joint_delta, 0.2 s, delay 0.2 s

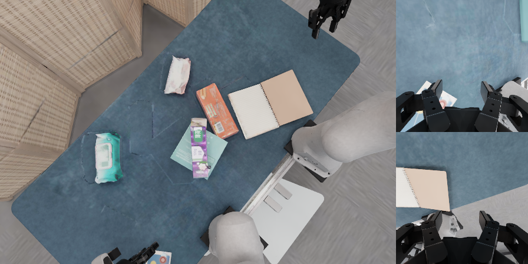R joints -11 -5 -27 -131 -9 97 -55, 270 -499 233, -46 20 -86, -40 -92 0, 59. L joints 53 4 7 -151 -13 123 35, 175 478 79, -10 -53 -84, -16 -83 54, 60. Camera 232 166 956, 13 -13 -98, -71 -70 -1

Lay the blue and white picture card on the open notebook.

R500500500500500500500501 L548534539487548537564501
